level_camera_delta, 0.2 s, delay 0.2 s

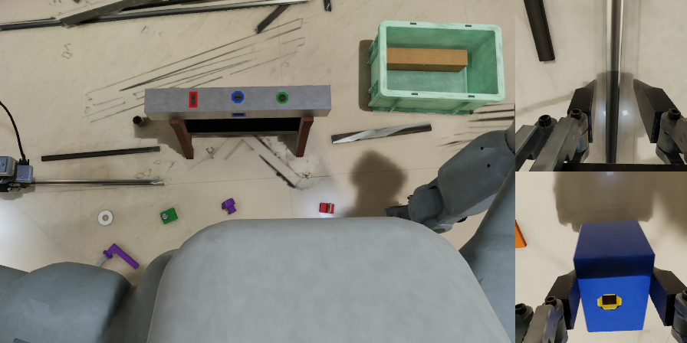R 436 1125 64, 25 97 3, -14 1 99, 51. L -653 1134 159, 0 100 0, 2 0 -100, 31. Camera 1196, 0 99 16, 100 0 0

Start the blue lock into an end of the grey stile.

R467467540499445500458 L500500500500500500501
